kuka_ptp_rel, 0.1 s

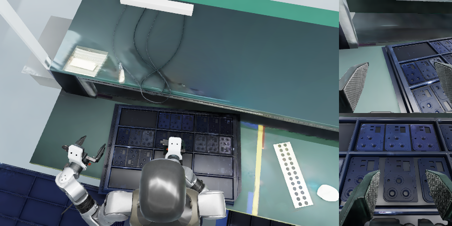R joints -12 -7 43 -29 42 39 -74, 265 -36 50, 83 -9 -54, -10 -100 2, 55. L joints 5 26 60 -33 -16 51 -72, 230 276 160, 88 -38 -27, -38 -92 6, 82. Camera -26 -8 1079, 38 0 -93, 0 -100 1

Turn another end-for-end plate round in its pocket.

R: PTP_REL {A1 -0.05, A2 0.08, A3 -0.11, A4 0.15, A5 0.12, A6 0.03, A7 0.09}
R: GRIP(54.6)
